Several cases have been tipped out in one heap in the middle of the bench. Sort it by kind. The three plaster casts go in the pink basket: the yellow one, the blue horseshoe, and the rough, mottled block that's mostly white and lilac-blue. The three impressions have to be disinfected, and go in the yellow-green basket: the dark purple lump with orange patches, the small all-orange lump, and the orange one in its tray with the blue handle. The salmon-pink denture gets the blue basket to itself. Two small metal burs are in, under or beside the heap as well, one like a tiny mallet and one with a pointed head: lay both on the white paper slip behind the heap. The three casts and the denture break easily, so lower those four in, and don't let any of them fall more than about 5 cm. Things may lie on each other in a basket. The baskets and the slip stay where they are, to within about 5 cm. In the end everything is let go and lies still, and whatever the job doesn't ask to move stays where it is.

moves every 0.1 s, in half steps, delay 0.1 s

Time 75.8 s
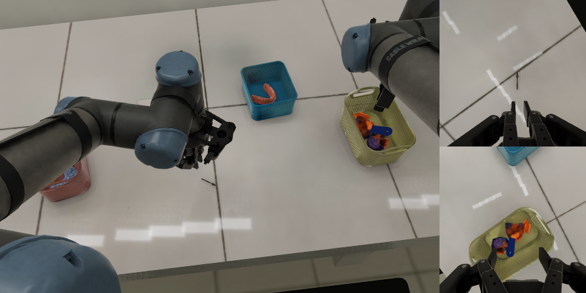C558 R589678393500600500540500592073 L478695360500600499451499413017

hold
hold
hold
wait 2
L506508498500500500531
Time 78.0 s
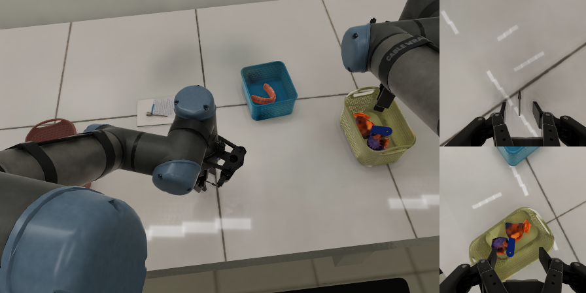C558 R589678393500600500540500592073 L483713357500600500451500413048

hold
hold
hold
hold
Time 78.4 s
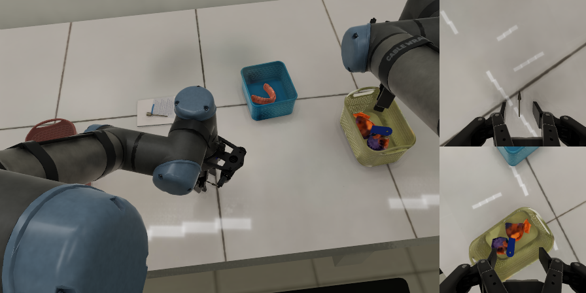C558 R589678393500600500540500592073 L483713357500600500451500413048

hold
L500498500500500500460
L500500500500500500460
L500500500500500500460
hold
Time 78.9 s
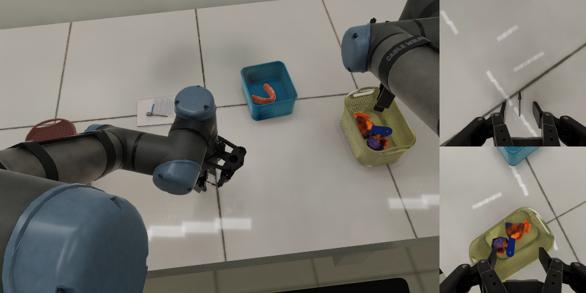C558 R589678393500600500540500592073 L483713357500600500451500413038

L500500500500500500463
L500500500500500500477
L499500498500500500491
L499500498500500500492
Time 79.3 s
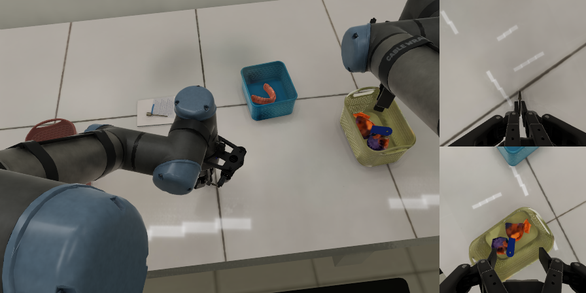C558 R589678393500600500540500592073 L483713357500600500451500413006

L499492498
L499484498
L499464498
L500448500
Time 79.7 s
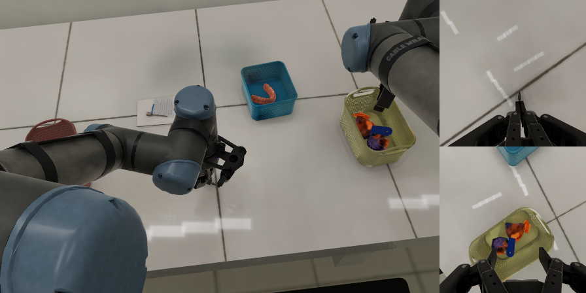C558 R589678393500600500540500592073 L483712357500600500451500413004

L494420510
L489400520
L475404538
L464412556
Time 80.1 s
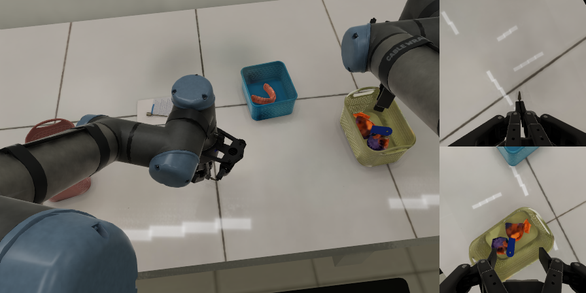C558 R589678393500600500540500592073 L483704358500600500451500413004

L462436556
L463456554
L473474539
L482484526
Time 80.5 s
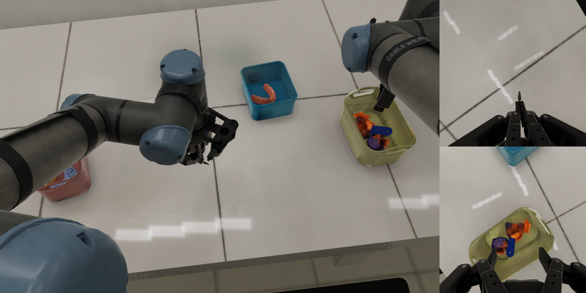C558 R589678393500600500540500592073 L478695365500600500451500413004

L489492513
L494498508
L497500503
hold
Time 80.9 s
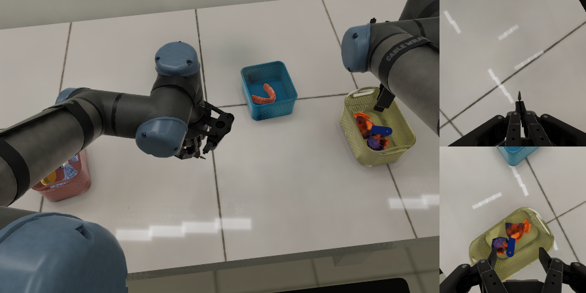C558 R589678393500600500540500592073 L477694366500600500451500413004

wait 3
L493500512500498500496
L488500524
L466502557500488500496
L450502587500480500496
L424504629500466500496
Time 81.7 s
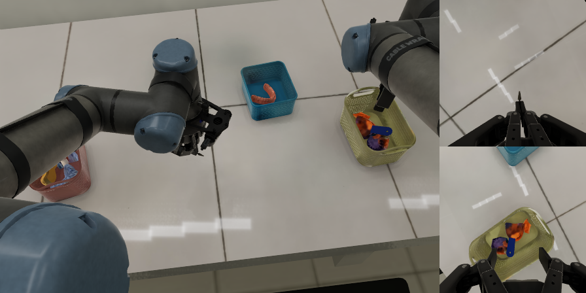C558 R589678393500600500540500592073 L475694369500600500452500412004

L406506659500454500496
L392506684500444500496
L383506697500438500496
L380514700500436500496
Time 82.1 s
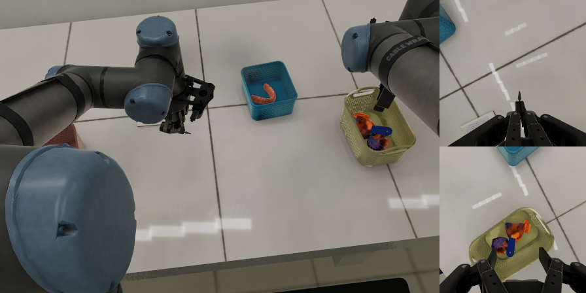C558 R589678393500600500540500592073 L463695390500600500471500404004

L378522701500438500496
L396552669500450500496
L416578638500462500496
L442586591500476500496
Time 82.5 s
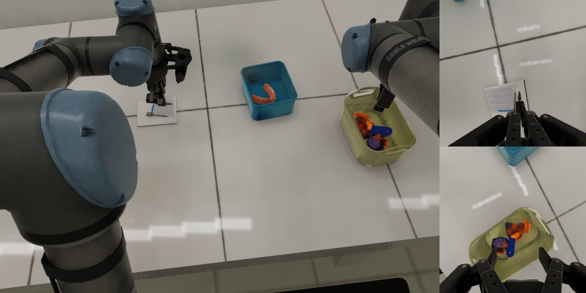C558 R589678393500600500540500592073 L451698411500600500492500400004

L466584555500486500496
L481570530500492500496
L492558515
L496540507
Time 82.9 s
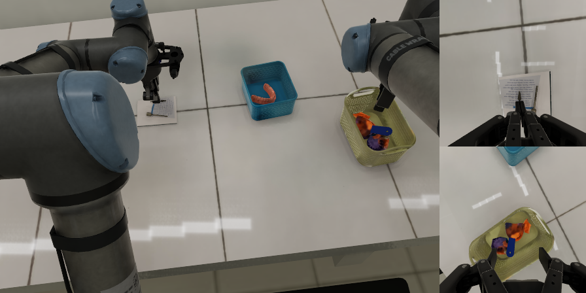C558 R589678393500600500540500592073 L446709419500600500500500400004

L499524504
L501514502
L500508500
L502504499
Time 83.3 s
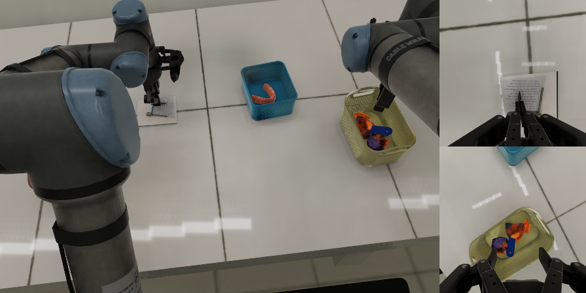C558 R589678393500600500540500592073 L445711420500600500501500400004

hold
hold
L501502498500500500514
L501500498500500500511
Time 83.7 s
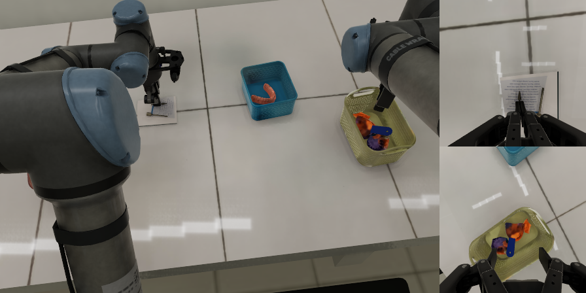C558 R589678393500600500540500592073 L445712420500600500501500400004

L499492498500500500511
L500482500500500500511
L500458500501500502505
L500434500
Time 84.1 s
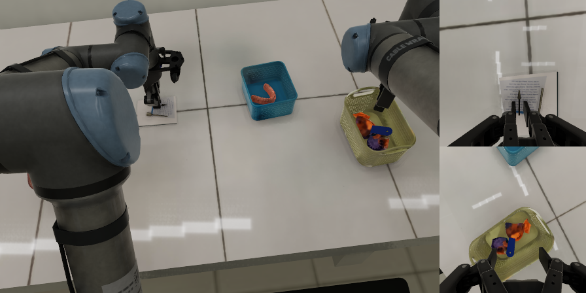C558 R589678393500600500540500592073 L446711419500600499501499400015

L501408502
L501390502
L501400502
L499412502
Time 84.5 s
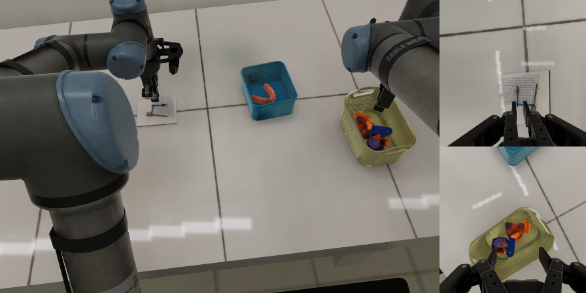C558 R589678393500600500540500592073 L446701419500600499501499400015

L499438502
L499460502
L499476502
L499484502
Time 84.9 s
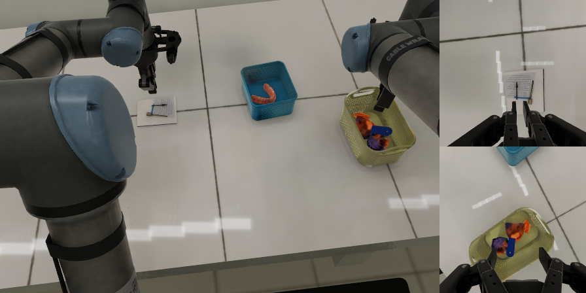C558 R589678393500600500540500592073 L446695420500600499501499400015

L501490502
L500496500
hold
hold
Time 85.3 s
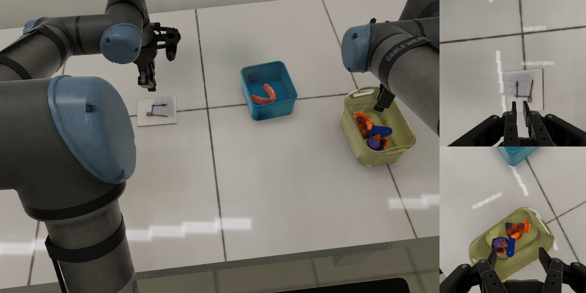C558 R589678393500600500540500592073 L446693420500600500501500400015

hold
L500504500
L500504500
hold
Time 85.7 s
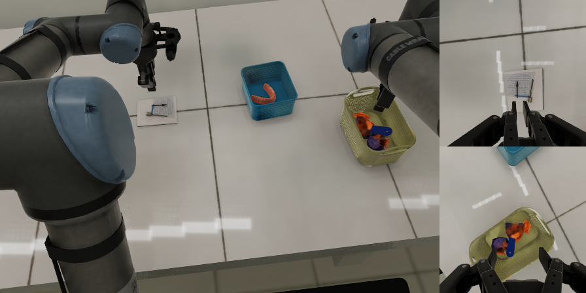C558 R589678393500600500540500592073 L446693420499600500501500400015

hold
hold
hold
hold
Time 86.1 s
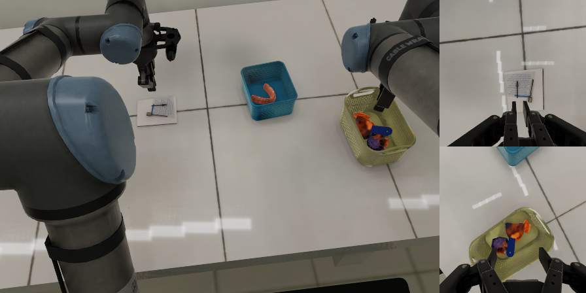C558 R589678393500600500540500592073 L446693420499600500501500400015

hold
hold
hold
hold
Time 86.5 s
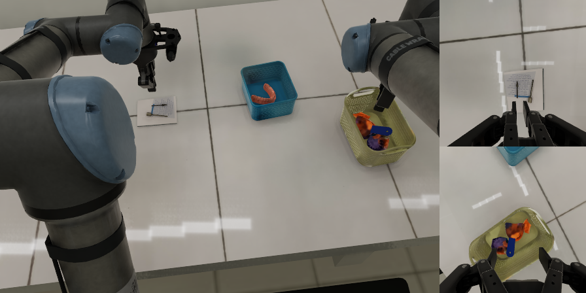C558 R589678393500600500540500592073 L446693420500600500501500400015

done
